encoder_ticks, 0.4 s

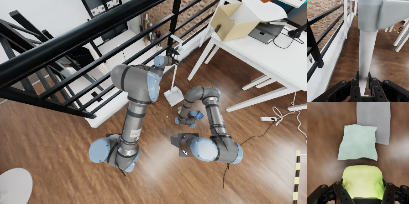R joints -98 -195 -105 29 90 -33, 296 -454 13, 0 0 -100, 42 -91 0, 71. L joints -109 -146 -79 7 64 9, 748 -245 617, 53 -64 -56, -70 -70 14, 21. Camera 78 -7 1322, 33 0 -94, -1 -100 0
938,-166,856,2383,3074,1671,71,808,385,1144,2129,2781,2150,21

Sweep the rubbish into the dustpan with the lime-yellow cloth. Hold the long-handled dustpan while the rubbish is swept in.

938,-167,856,2383,3074,1671,61,812,380,1150,2125,2779,2153,0
